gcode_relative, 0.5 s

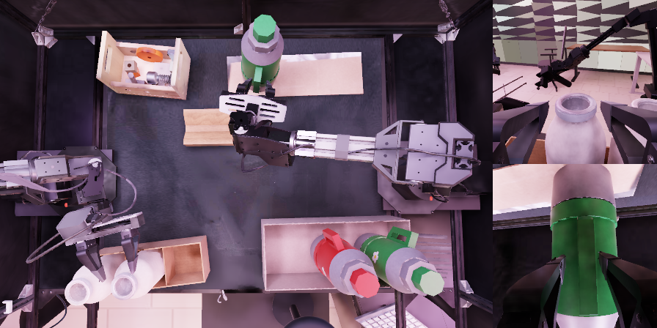R 233 -33 141, 72 -17 -67, 20 98 -4, 33. L -188 266 243, -97 -23 -1, -23 97 0, 55. Camera -13 -3 857, 7 0 -100, -2 -100 0

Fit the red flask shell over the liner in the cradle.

T1 G91 G1 X-32.6 Y-6.4 Z13.3 A3.4 B3.2 C-5.2 S39.4
T2 G91 G1 X0.0 Y0.0 Z0.0 A0.0 B0.0 C0.0 S55.0
